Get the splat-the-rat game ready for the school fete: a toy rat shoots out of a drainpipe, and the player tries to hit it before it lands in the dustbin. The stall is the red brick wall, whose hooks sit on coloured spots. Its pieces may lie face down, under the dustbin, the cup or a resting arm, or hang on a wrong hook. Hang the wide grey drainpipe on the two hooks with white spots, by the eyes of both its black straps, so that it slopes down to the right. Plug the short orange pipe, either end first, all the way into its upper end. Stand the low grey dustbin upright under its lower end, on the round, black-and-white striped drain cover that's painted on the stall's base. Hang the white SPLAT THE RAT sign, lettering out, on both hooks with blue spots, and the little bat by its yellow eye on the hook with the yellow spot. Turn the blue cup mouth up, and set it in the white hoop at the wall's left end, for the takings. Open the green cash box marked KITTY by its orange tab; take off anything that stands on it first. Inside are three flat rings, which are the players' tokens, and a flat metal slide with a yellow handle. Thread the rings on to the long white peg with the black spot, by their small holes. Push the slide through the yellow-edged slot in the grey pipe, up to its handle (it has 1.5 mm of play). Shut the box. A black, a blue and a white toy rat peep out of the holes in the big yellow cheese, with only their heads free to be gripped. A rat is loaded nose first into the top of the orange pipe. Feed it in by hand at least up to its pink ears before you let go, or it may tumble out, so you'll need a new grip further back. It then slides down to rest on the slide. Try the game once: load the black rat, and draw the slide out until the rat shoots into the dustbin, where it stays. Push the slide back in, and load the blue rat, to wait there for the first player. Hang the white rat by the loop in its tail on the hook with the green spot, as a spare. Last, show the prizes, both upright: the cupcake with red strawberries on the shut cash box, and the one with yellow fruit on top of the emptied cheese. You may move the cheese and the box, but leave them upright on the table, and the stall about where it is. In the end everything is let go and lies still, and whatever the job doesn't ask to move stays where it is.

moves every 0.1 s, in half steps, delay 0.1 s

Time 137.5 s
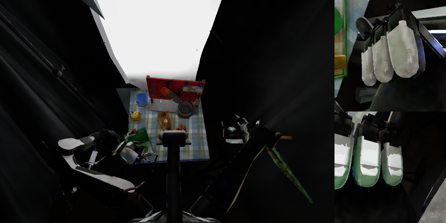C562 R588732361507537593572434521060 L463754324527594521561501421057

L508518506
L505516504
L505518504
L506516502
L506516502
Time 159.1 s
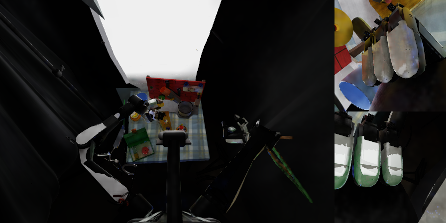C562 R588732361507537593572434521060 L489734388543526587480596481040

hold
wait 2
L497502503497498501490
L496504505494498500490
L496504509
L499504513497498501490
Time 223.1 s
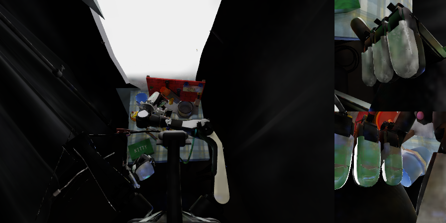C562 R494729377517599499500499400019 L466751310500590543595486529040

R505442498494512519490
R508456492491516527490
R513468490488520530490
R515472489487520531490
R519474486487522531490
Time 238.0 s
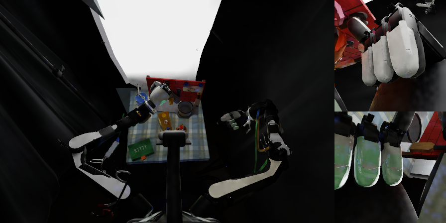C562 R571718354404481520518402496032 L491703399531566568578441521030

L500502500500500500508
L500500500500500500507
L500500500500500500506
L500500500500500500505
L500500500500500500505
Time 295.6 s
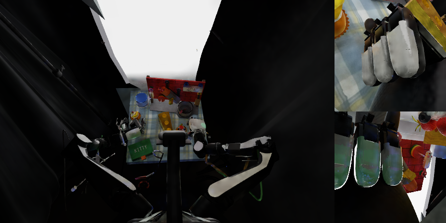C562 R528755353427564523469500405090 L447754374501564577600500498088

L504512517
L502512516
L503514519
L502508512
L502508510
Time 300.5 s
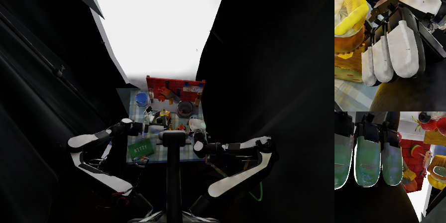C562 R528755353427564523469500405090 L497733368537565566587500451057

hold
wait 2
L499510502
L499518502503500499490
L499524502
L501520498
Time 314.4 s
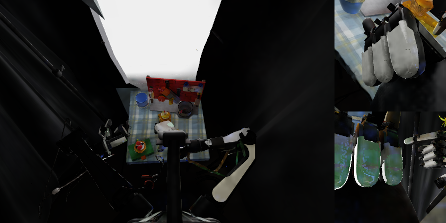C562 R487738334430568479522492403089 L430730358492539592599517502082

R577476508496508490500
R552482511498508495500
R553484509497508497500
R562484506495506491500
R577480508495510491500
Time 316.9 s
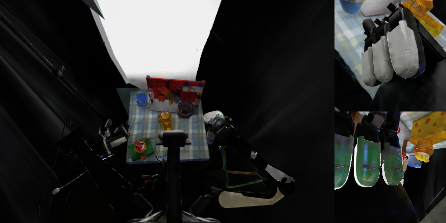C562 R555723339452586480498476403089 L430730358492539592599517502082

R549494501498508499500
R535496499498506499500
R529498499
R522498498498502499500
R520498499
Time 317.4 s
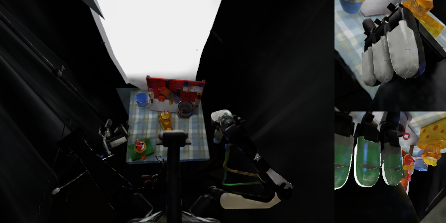C562 R564721339454587480494475403089 L430730358492539592599517502082

R518500499498504499500
R518500499
R518500499
R515498500
R509500499
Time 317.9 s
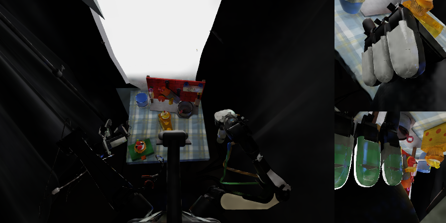C562 R568721339454587480493475404089 L430730358492539592599517502082

hold
hold
hold
hold
hold
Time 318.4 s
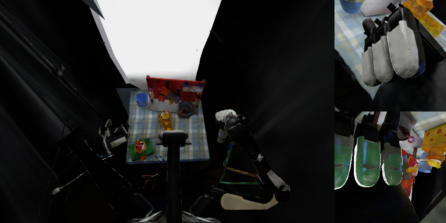C562 R569721339454587481493474404089 L430730358492539592599517502082

hold
hold
hold
hold
hold
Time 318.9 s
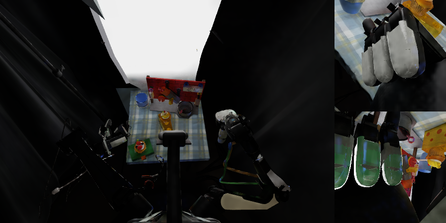C562 R569721339454587481492474404089 L430730358492539592599517502082

hold
hold
hold
hold
hold
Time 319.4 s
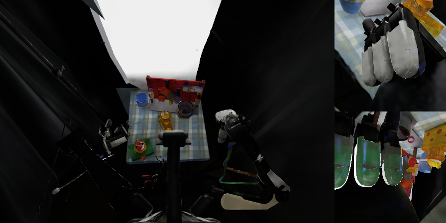C562 R569721339454587481492474404089 L430730358492539592599517502082

done
